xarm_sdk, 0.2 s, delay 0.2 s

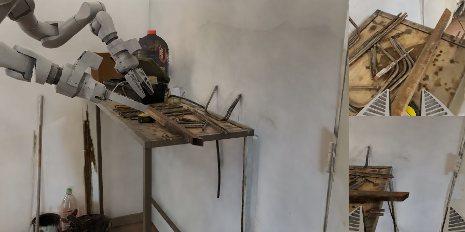R 331 -264 150, 92 0 -40, 1 -100 3, 119. L 476 77 127, 42 -42 -80, -82 -56 -14, 45. Camera 8 -1307 363, 38 90 -22, 92 -39 1
right.set_servo_cartesian([330.9, -264.3, 149.7, 176.0, -66.6, 4.2])
right.set_gripper_position(841)
left.set_servo_cartesian([476.4, 76.7, 127.1, -169.8, -35.2, -61.7])
left.set_gripper_position(317)

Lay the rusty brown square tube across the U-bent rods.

left.set_servo_cartesian([496.3, 35.7, 119.9, -172.6, -29.6, -69.7])
left.set_gripper_position(328)
